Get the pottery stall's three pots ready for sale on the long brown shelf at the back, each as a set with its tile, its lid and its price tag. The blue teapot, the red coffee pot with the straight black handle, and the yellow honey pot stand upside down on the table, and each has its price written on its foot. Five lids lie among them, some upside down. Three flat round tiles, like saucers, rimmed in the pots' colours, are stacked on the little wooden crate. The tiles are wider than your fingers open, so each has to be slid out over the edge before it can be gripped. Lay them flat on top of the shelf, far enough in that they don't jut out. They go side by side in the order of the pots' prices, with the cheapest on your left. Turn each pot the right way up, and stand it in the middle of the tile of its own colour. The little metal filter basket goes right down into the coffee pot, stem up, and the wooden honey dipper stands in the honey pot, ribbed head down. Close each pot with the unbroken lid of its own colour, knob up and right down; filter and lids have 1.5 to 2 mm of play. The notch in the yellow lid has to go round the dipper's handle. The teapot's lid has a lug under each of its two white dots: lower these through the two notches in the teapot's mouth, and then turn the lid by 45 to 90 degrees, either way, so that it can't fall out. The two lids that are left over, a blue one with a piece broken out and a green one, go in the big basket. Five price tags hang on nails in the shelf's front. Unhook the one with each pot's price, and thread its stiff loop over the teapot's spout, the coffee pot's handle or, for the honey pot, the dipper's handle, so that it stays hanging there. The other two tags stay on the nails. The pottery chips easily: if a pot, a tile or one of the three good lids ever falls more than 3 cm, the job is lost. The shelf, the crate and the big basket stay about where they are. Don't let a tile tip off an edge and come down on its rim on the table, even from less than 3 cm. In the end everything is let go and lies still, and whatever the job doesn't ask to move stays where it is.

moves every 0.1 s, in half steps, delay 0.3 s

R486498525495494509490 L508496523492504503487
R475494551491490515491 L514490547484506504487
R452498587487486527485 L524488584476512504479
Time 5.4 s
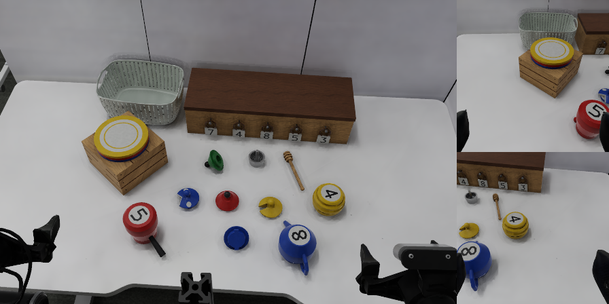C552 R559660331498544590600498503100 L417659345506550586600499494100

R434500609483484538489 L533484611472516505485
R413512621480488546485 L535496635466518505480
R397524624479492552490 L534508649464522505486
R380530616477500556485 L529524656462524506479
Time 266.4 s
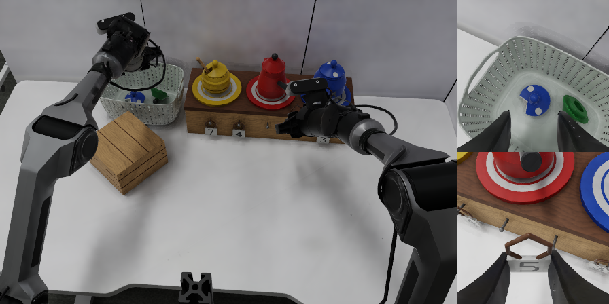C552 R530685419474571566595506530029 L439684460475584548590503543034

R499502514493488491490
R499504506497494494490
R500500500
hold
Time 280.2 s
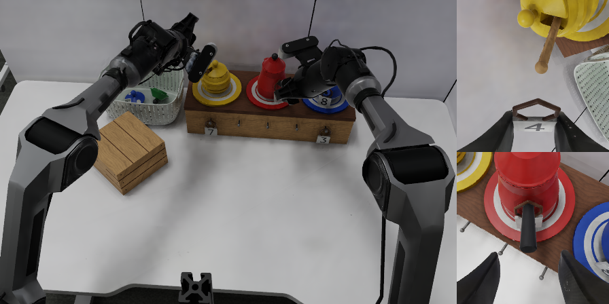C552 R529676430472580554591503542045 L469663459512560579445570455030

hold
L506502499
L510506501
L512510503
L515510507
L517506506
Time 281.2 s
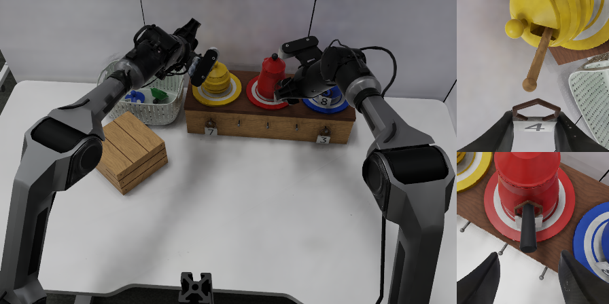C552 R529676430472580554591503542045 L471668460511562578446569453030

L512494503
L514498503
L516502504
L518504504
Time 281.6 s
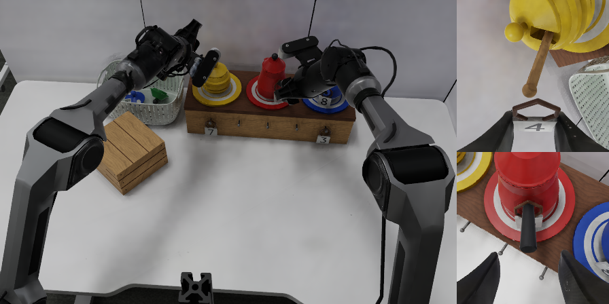C552 R529676430472580554591503542045 L471668460511562578446569453030

L518504504
L518506504
L516506504
L514500503
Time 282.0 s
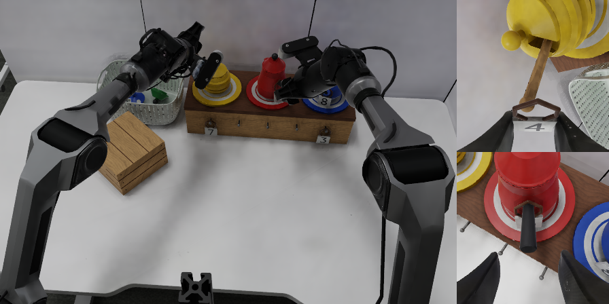C552 R529676430472580554591503542045 L472670460511562578446569453030

L514500503
L514500503
L514500503
L514500503
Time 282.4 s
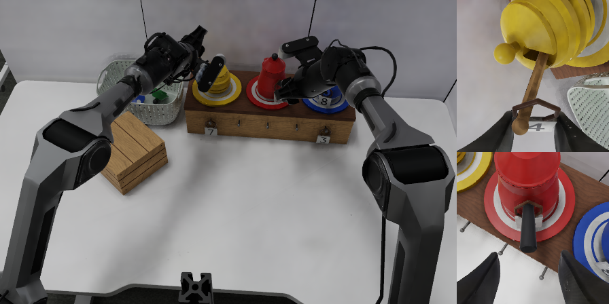C552 R529676430472580554591503542045 L473673461511562578446569453030

L514498503
L512494503
L512492501
L510488501
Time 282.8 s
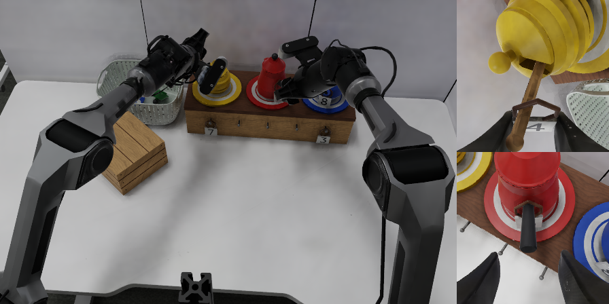C552 R529676430472580554591503542045 L474675461511562578446569453030

L510488499
L510488499
L508488499
L506490499
L504494500
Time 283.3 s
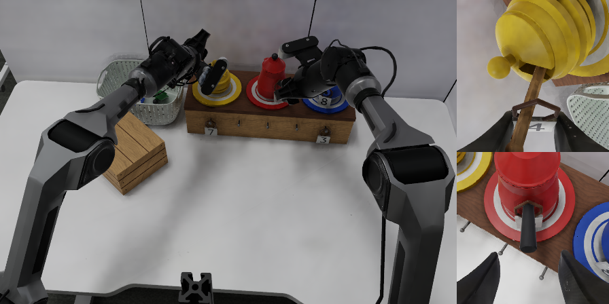C552 R529676430472580554591503542045 L475676462511562578446569453030

L502496500
L500496500
hold
hold
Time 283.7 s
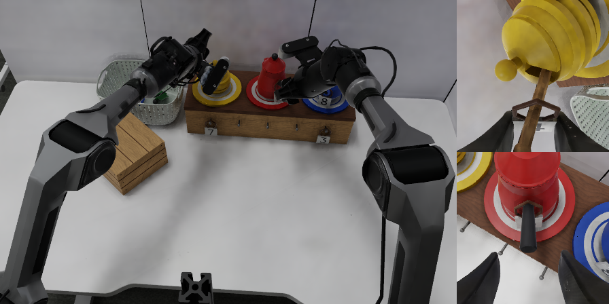C552 R529676430472580554591503542045 L476675462511561579446570454030

R514486479502508500500 L500498500502500500518
R526474457502514502500 L500498500502500500518
R550458429510524501500 L500498500500500500514
R566450413516532500500
R587450397526536502500
R598452388532538501500
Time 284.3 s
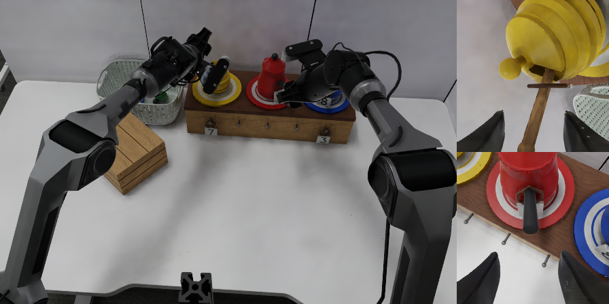C552 R532673422475580555593504537045 L476674462511560579446571455045

R601458384538538500500 L496490482
R601462384542536502500 L493476467
R587470395540532502500 L489466453498498498500
R571476405537526505500 L487462451497496494500
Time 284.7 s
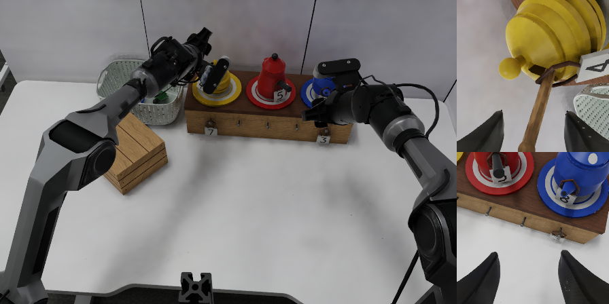C552 R544666406486572568598501519045 L476674462511560579446571455045

R548484429529520505500 L471464452495490484500
R533488449520512502500 L460468456492484477500
R516492476512506501500 L447470451488476463500
R507494493506502497500 L441468447486468453500
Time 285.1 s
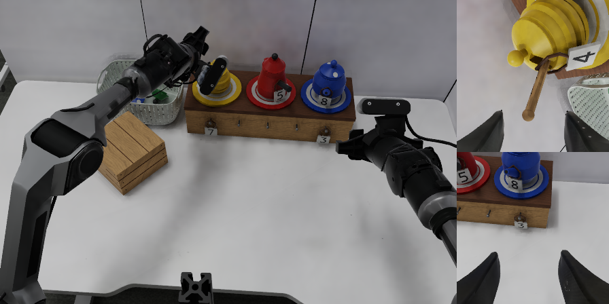C552 R558662388499557582600502500045 L474668454512561579447571453045

R502496502 L430470438484460441500
R500496504 L427472431484456435500
R498498502 L431478426483452431500
R498498502 L435484426483450431500
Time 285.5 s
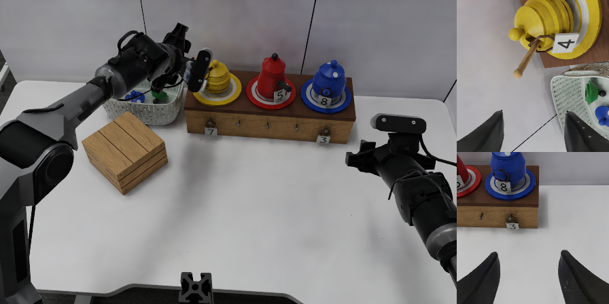C552 R562661383503551586600503495045 L465661443513563576472576442045

R498498502 L441492431485448429500
R498498502 L446500439487448429500
L451506446489448429500
L455508452491448431500
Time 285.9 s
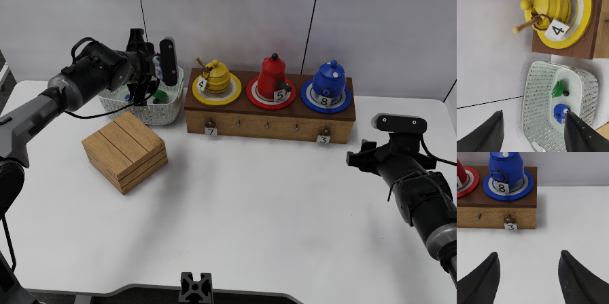C552 R562661383503551586600503495045 L455658430515564575512574434045

L454512456491446431500
L454512458493446428500
L452514458493448428500
L450516457493450428500
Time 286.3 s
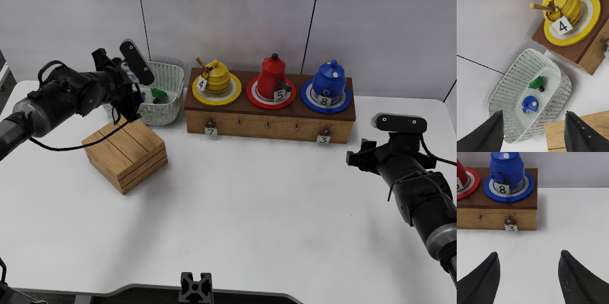C552 R562661383503551586600502495045 L449659419516563576556558440045

L452516458494454434500
L454516460494456438500
L463514469497466450500
L472510477498472462500
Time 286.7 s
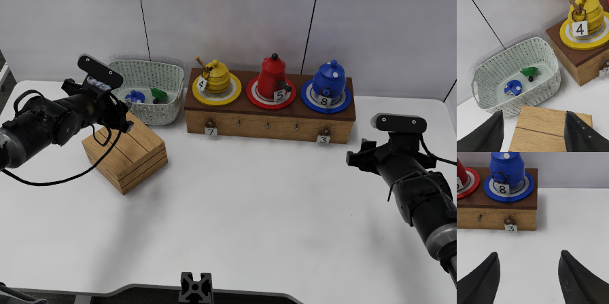C552 R562661383503551586600502496045 L441662410517559579590524463045

L483506490500484478500
L490502497499490486500
L494502503
L494502503
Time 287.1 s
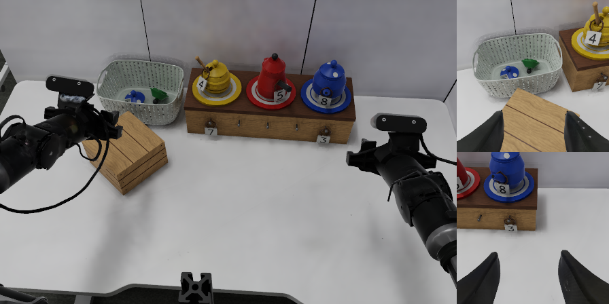C552 R562661383503551586600502496045 L438663405517557580598501479045

L494502503
L494502503
L496502502
hold
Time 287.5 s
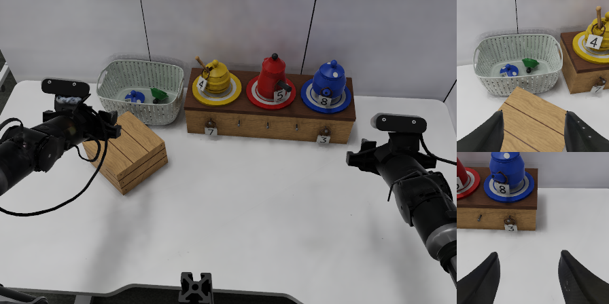C552 R562661383503551586600502496045 L437663405517557581598500480045

hold
hold
hold
hold
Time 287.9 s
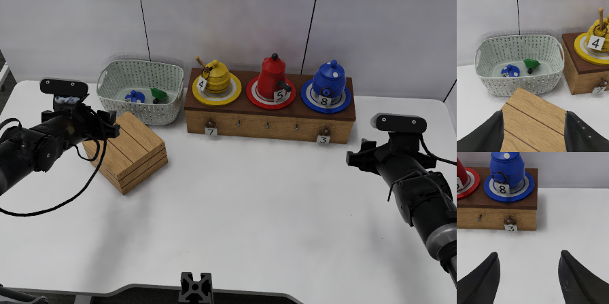C552 R562661383503551586600502496045 L437663405516556581598499481045

hold
hold
hold
hold
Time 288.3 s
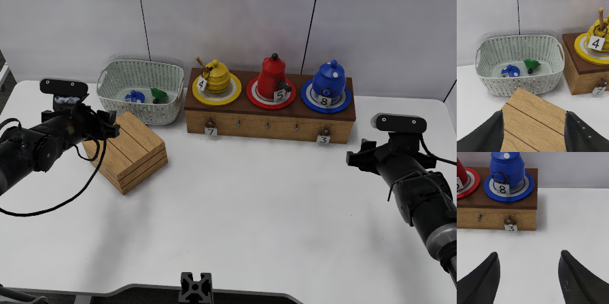C552 R562661383503551586600502496045 L437663405516556581598499481045

hold
hold
hold
hold
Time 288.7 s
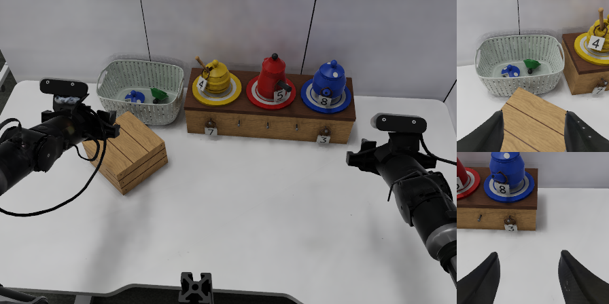C552 R562661383503551586600502496045 L437663405516556581598499481045

hold
hold
hold
hold
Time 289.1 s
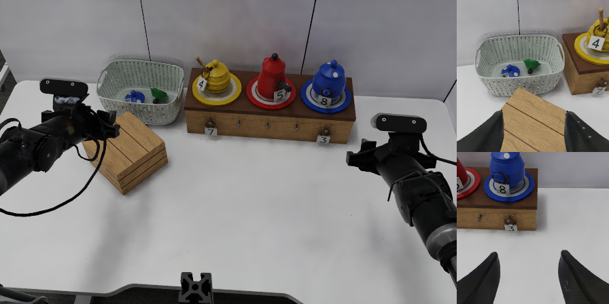C552 R562661383503551586600502496045 L437663405516556581598499481045

done
